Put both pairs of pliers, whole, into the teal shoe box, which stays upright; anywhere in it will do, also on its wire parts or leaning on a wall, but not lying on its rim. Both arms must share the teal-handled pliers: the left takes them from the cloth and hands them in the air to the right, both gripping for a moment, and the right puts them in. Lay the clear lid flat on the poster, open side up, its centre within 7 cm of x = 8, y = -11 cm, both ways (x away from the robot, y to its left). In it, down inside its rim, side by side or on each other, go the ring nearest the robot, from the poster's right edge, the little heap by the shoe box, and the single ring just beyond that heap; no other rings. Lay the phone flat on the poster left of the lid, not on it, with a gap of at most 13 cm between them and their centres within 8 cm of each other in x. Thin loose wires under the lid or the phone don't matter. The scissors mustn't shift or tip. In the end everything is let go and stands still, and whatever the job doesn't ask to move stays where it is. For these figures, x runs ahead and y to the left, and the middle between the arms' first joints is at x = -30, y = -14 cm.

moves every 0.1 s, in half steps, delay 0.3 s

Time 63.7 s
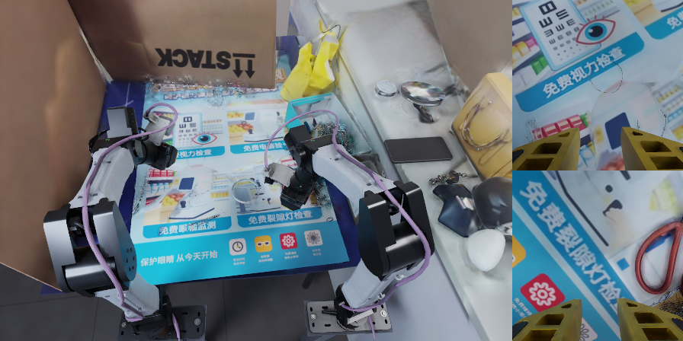C556 R533695346480598503538505592024 L442676378525575561593499463028

R580494493507446483500
R578496494507448483500
R578496496507452483500
R580498497508454481500
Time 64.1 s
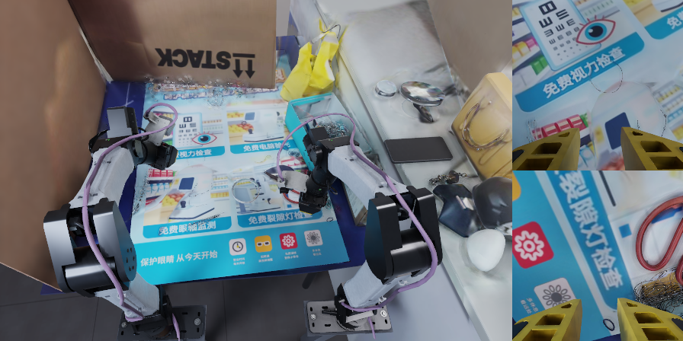C556 R542696344481598498516505599024 L442676378525575561593499463028

R564494499507464481500
R560494501507466481500
R558494503507470481500
R562496501507472481500
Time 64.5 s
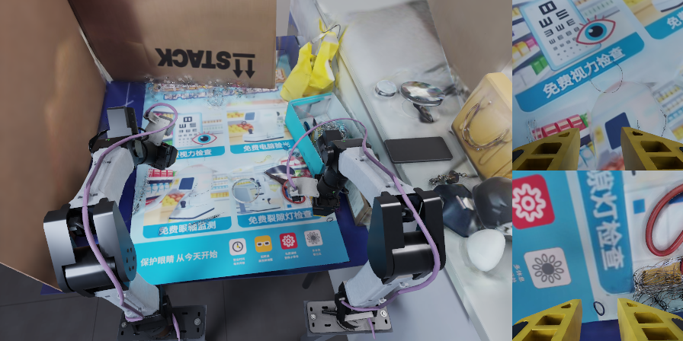C556 R549697342483598496498503600024 L442676378525575561593499463028

R554496502505478484500
R550494502507480483500
R551492506507480483500
R552494504507482483500
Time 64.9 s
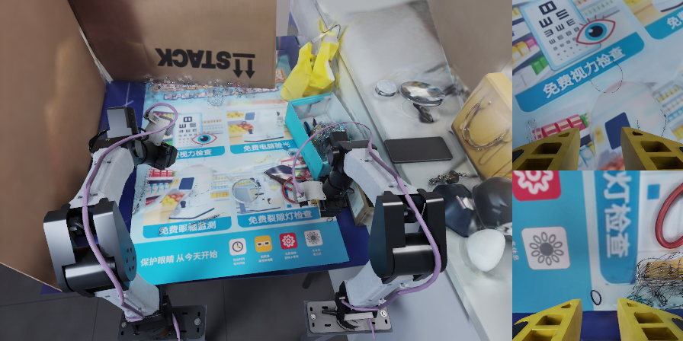C556 R553698342484599495487503599024 L442676378525575561593499463028

R553494508507482483500
R553494506507480481500
R547492506507484481500
R543492507507488483500
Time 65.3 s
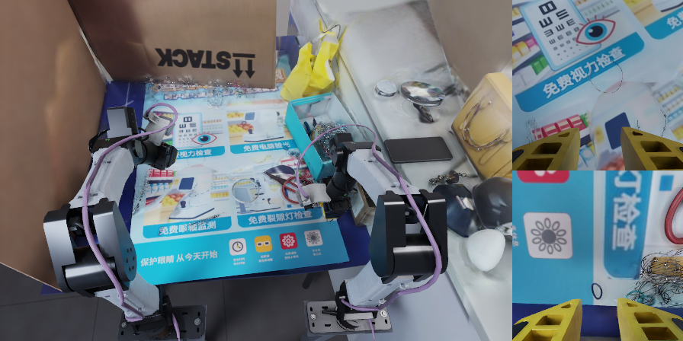C556 R555699341485599495481502598024 L442676378525575561593499463028

R539490507507492483500
R539488507507494485500
R537488507507494485500
R537488507505494486500
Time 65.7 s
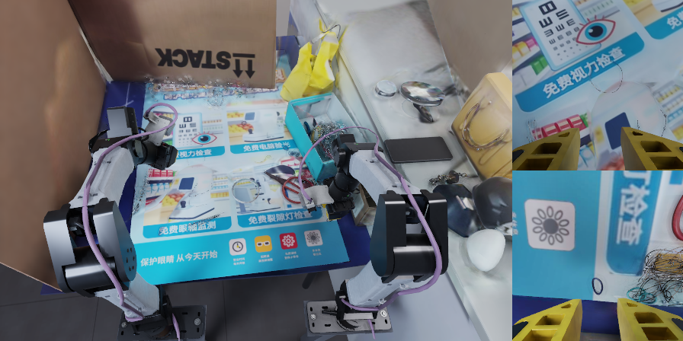C556 R557699341486599495476502597024 L442676378525575561593499463028

R535488507505494484500
R535488507505496484500
R535488507505496484500
R535488507505496486500
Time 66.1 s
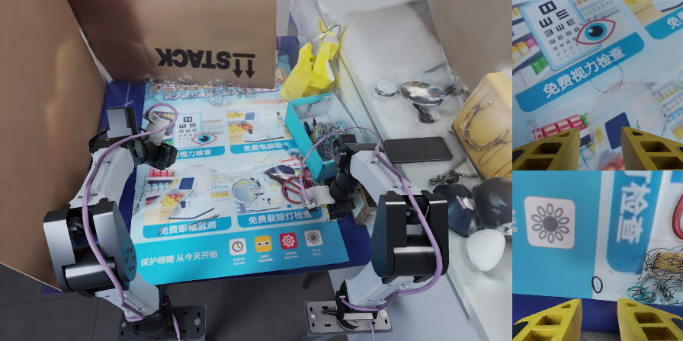C556 R557699341486599495476501597024 L442676378525575561593499463028

R535488507505496486500
R535488507505496486500
R535488507505496486500
R535488507505496486500
R529488508505496486500
R521490506503496490500
R512492505501498492500
R508492505
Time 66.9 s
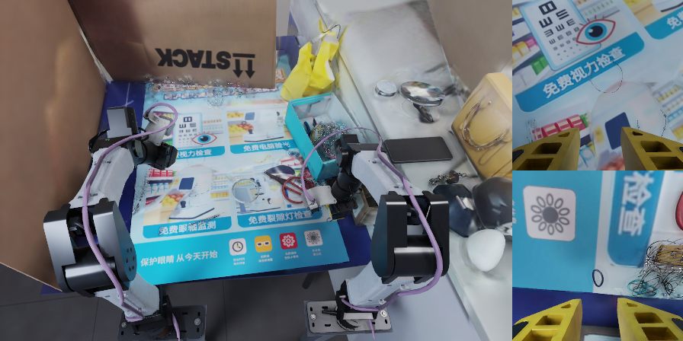C556 R560699342489599496475501597024 L442676378525575561593499463028

R506492505
R504492506
R504492504
R504492504
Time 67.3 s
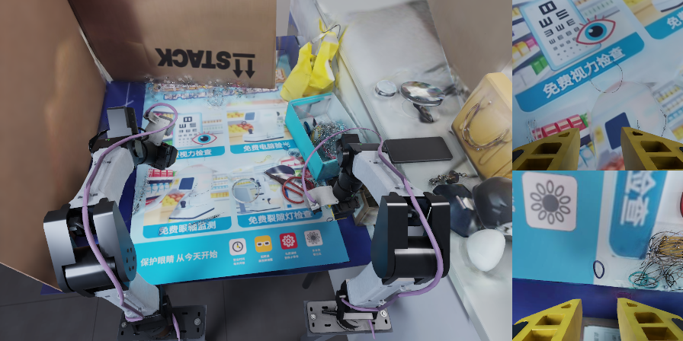C556 R561699342491600496474501597024 L442676378525575561593499463028

R504496502
R502496500
R502496500
R502496500
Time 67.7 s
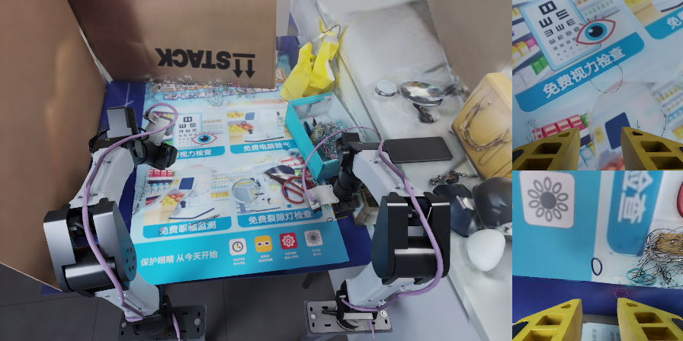C556 R561698342492600497474501597024 L442676378525575561593499464028

R502496500
R502496500
hold
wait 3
R500514500500500500505
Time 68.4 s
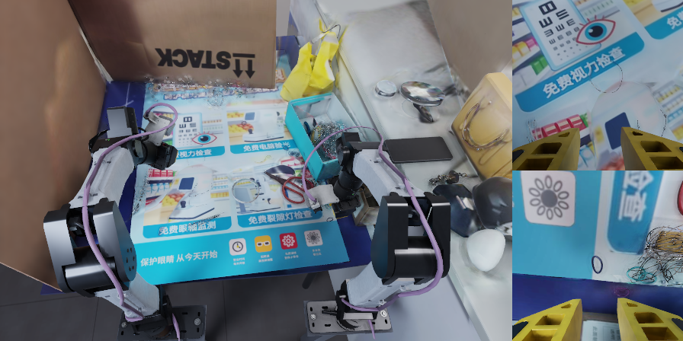C556 R561698342493600497474501597024 L442676378525575561593499464028

R502528498500500500505
R504550496
R503568492
R503560494
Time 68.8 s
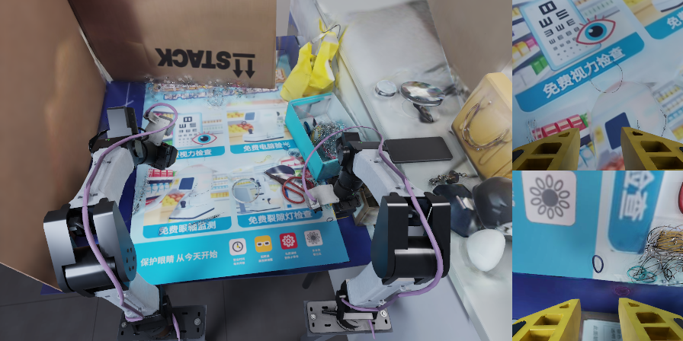C556 R561698342493600497474501597029 L442676378525575561593499464028

R504558500
R504554504
R504552500
R504550500
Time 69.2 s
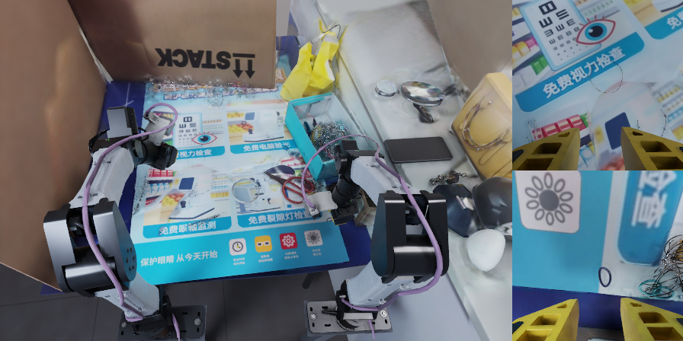C556 R561705341493600496474502597029 L442676378525575561593499464028

R502544500
R502542500
R502540498
R502536496
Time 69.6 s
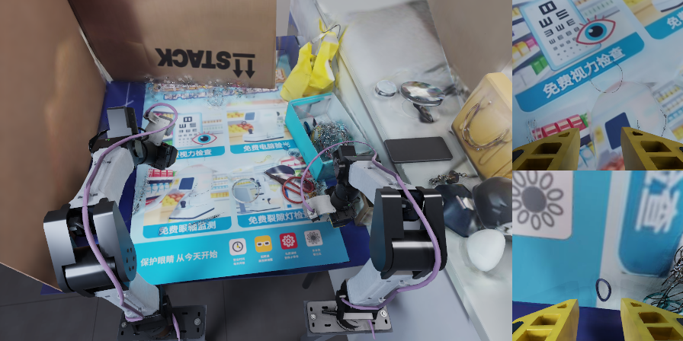C556 R561710341493600497474501597029 L442676378525575561593499464028

R502530494
R502524494
R501516492
R503508492
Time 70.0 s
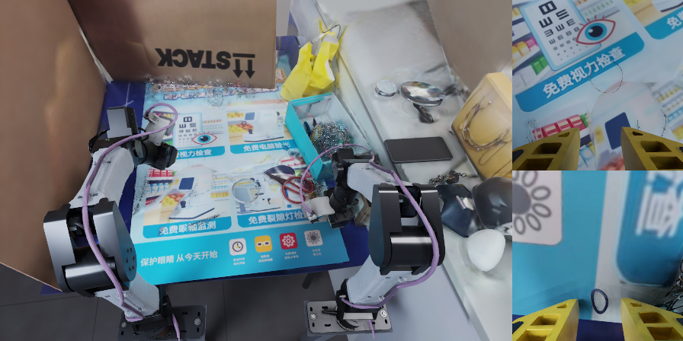C556 R561713342493600498474500597029 L442676378525575561593499464028

R501508490
R501510490
R501510492
R501510492
R503510492
R503510492
R501510492
R501510492
R501510492
R501510492
R501510492
R501508492
R501508492
R503506492498500500472
R505504492498500500472
R503504492498500500488
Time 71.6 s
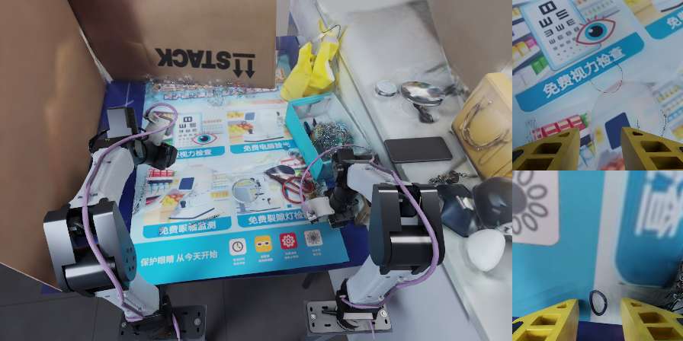C556 R562713342493600498474500597029 L442676378525575561593499464028

R501504492498500500491
R501504492498500500491
R501504492498500500491
R497476492
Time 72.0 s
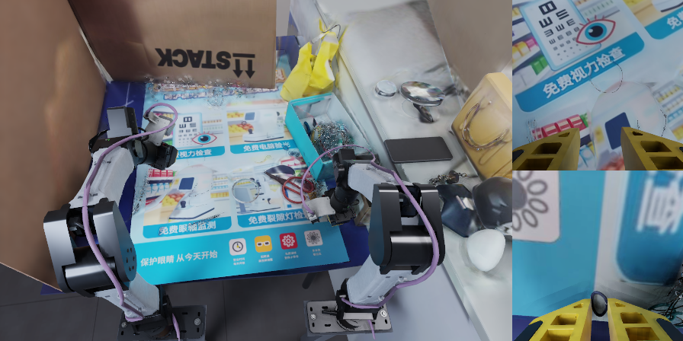C556 R562713342493600498474500597010 L442676378525575561593499464028

R493446493
R484418495
R474400502
R476428496
R483462485
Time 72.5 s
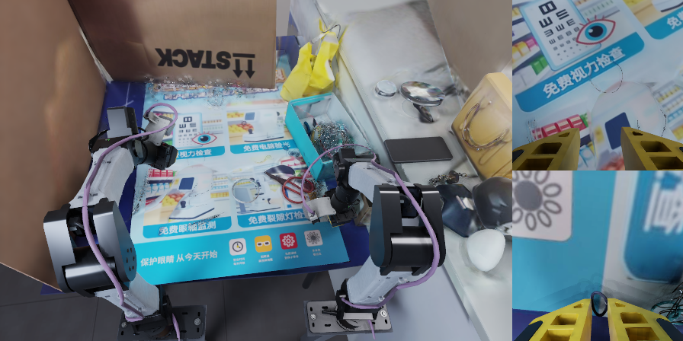C556 R562708341493600497474501597010 L442676378525575561593499464028

R492488481492504501491
R495494488
R494494497
R494494500
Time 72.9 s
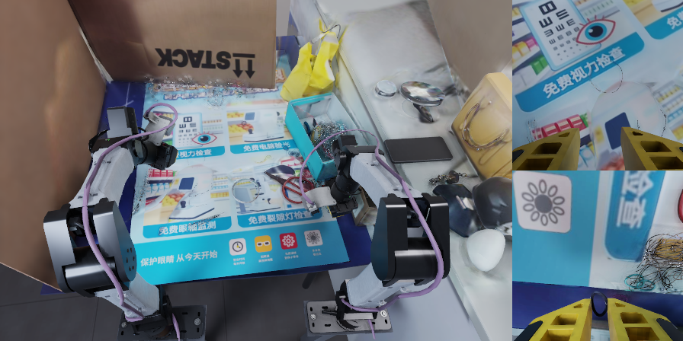C556 R560700341493600497473501596010 L442676378525575561593499464028

R494494500
R494494502
R494494502
R494494502
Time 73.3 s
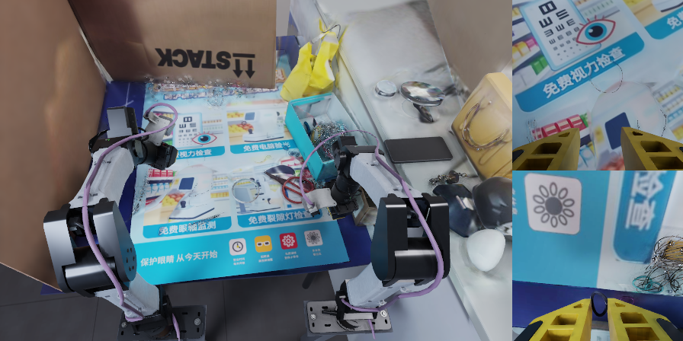C556 R560700341493600496473502596010 L442676378525575561593499464028

R494494502
R494494502
R494494502
R494494502
R496494502
R498496502
R498496502
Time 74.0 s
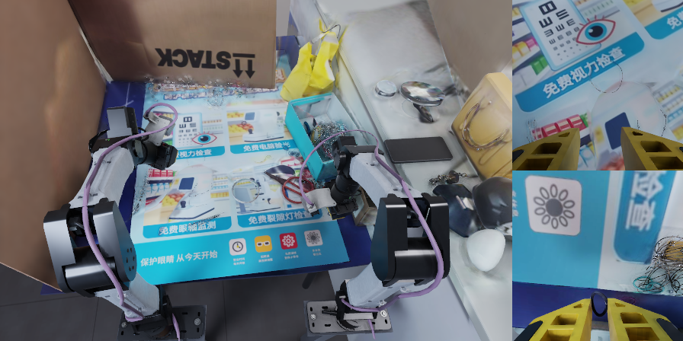C556 R559700341493600496474502597010 L442676378525575561593499464028

R498496502
R498496502
R498496502
R498496502
R498496502
R498496502
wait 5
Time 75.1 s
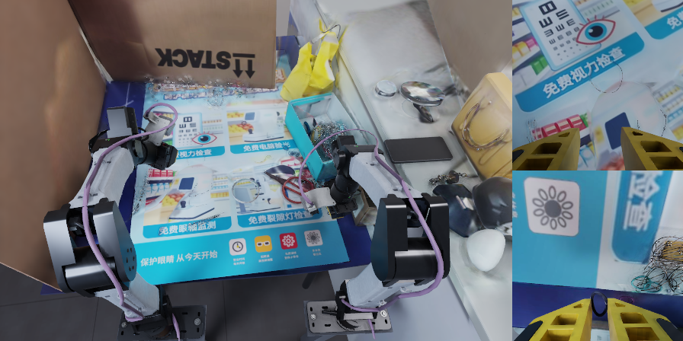C556 R559699341493600496475502597010 L442676378525575561593499464028

hold
R482500505500506502491
R467498511500512502491
R441498519500522502491
R428500524500532500491
R420506525496540500491
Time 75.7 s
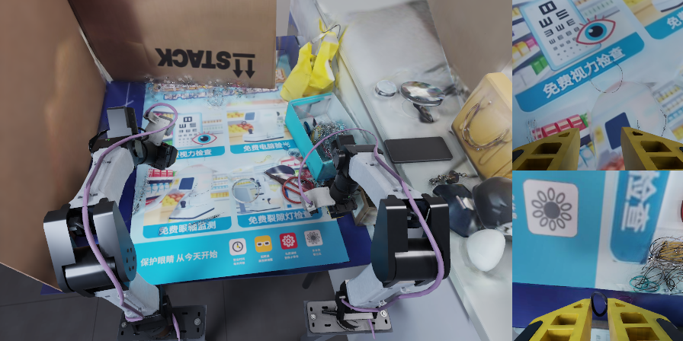C556 R557698342493600498475501597010 L442676378525575561593499464028

R420510525494546500491
R422510526494548500491
R422510526496550500491
R420510527496550500491
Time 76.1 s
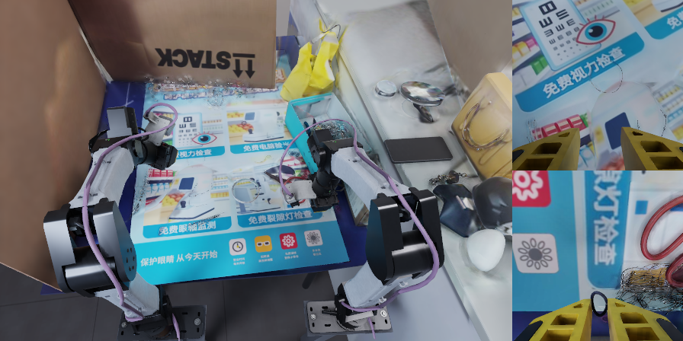C556 R544697346492600500487499599010 L442676378525575561593499464028

R422510526496550498491
R422510528496548498491
R424510528496548498491
R424512528496548498491
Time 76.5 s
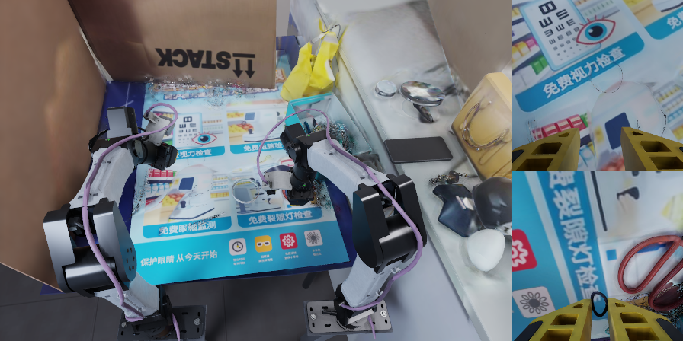C556 R530696350492600502507499600010 L442676378525575561593499464028

R426514528496548496491
R426524528496548496491
R428534526496548494491
R440548523496538494491
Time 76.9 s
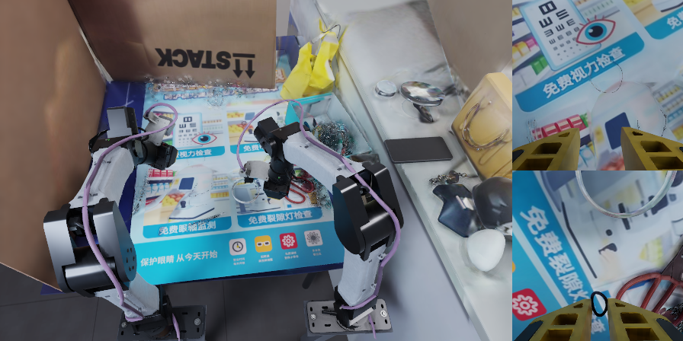C556 R516695354491600503526499597010 L442676378525575561593499464028

R453556520498526494491
R467556519498516494491
R480542520502510496491
R482538522504506498491
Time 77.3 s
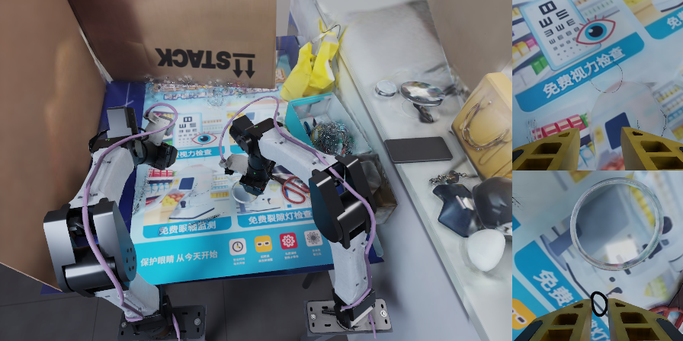C556 R504698357491600502542502591010 L442676378525575561593499464028

R484538519504504498491
R484540521504504498491
R484542519
R486540519
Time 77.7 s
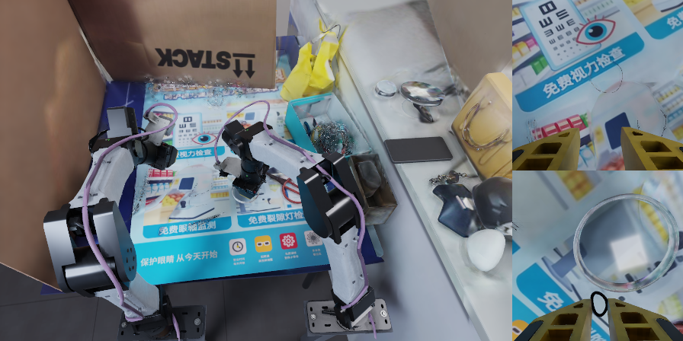C556 R501702357492600501545503589010 L442676378525575561593499464028

R486536519
R486536519
R486536519
R490532519
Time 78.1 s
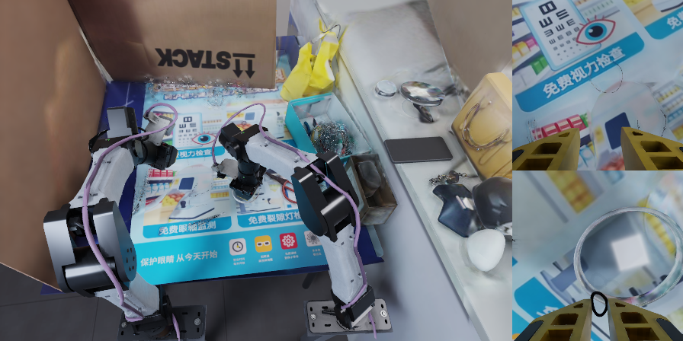C556 R499705358493600500545503589010 L442676378525575561593499464028

R493528519
R497524516
R499524516
R499524514
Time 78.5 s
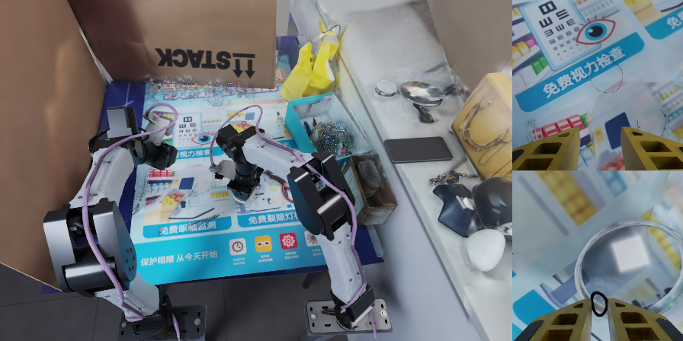C556 R498707358492600501545503589010 L442676378525575561593499464028

R499524514
R499524514
R499524514
R499524514
R499524514
R499524514
R499524514
R501520512
R501512508
R500502506
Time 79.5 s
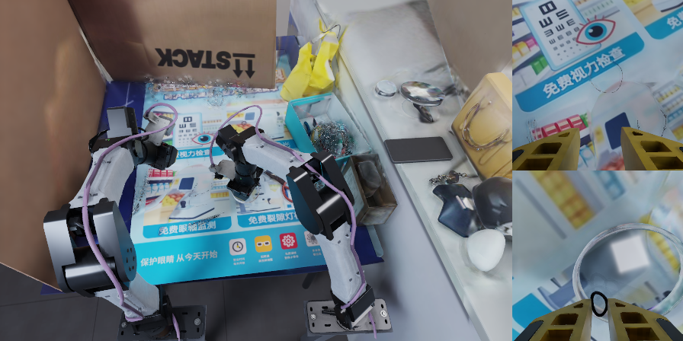C556 R497708359493600501546502589010 L442676378525575561593499464028

hold
hold
hold
R502500502502500500514 L500500502500500500514
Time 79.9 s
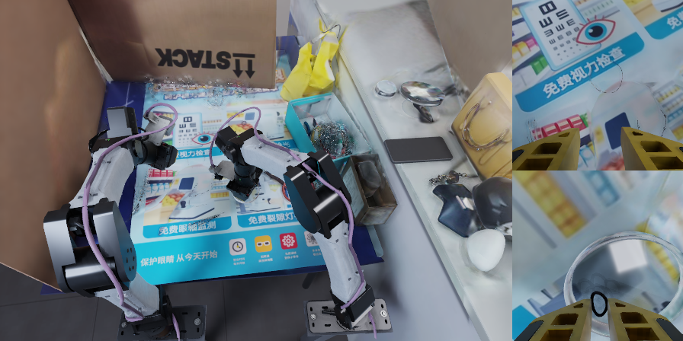C556 R497710360493600502546501589010 L442676378525575561593499464028

R500500502502500500510 L500500500500500500514
R502500500500500500508 L500500502500500500508
hold
hold
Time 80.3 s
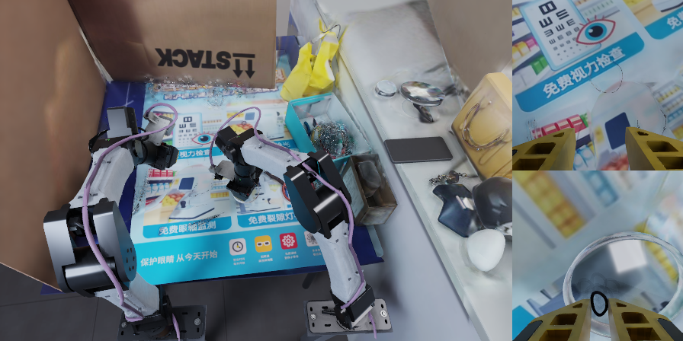C556 R497710360494600503546501589021 L442676378525575561593499464041

hold
R508474497
R514446495
R526420494
R534398493502502502500
R541386491
